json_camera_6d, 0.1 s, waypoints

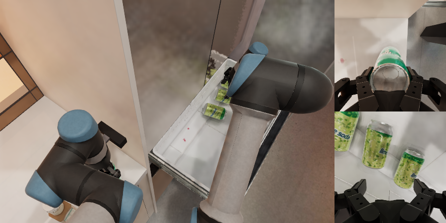R 287 -108 1242, -30 50 81, 5 86 -51, 85. L -191 185 766, 0 54 84, 81 49 -32, 56. Camera 1152, 0 -54 -84
{"right": {"position": [0.287, -0.108, 1.242], "rotation": [0.953, 0.116, 0.281, 0.046, 0.860, -0.509], "gripper": 0.085}, "left": {"position": [-0.191, 0.185, 0.766], "rotation": [0.587, -0.681, 0.438, 0.810, 0.491, -0.321], "gripper": 0.056}}

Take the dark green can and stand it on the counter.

{"right": {"position": [0.310, -0.110, 1.303], "rotation": [0.971, 0.109, 0.212, 0.007, 0.875, -0.484], "gripper": 0.085}, "left": {"position": [-0.190, 0.184, 0.767], "rotation": [0.589, -0.678, 0.440, 0.808, 0.492, -0.324], "gripper": 0.030}}
